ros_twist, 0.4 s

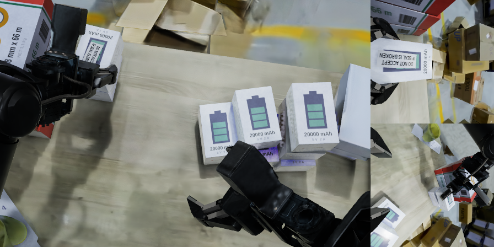R 282 -14 236, 36 64 -68, 87 -49 0, 91. L 480 246 125, 59 -5 -81, -9 -100 0, 73. Camera 156 5 899, 29 5 -95, 17 -99 0

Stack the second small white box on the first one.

right_twist: {linear: {x: -0.001, y: 0.000, z: 0.000}, angular: {x: 0.00, y: 0.00, z: 0.00}}
right_gripper: {position: 0.092}
left_twist: {linear: {x: 0.013, y: 0.023, z: -0.058}, angular: {x: 0.01, y: 0.01, z: 0.14}}
left_gripper: {position: 0.056}
